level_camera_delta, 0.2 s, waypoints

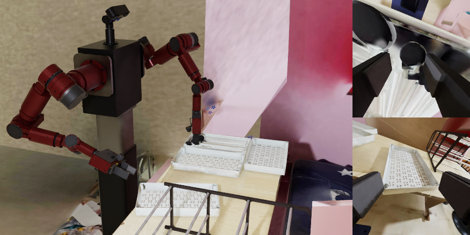R -188 747 1401, 88 36 -31, -22 -28 -93, 78. L 104 816 1898, 0 100 0, 3 0 100, 46. Camera 851, 0 34 94, 100 0 0

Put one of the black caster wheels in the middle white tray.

L500502500500500500499
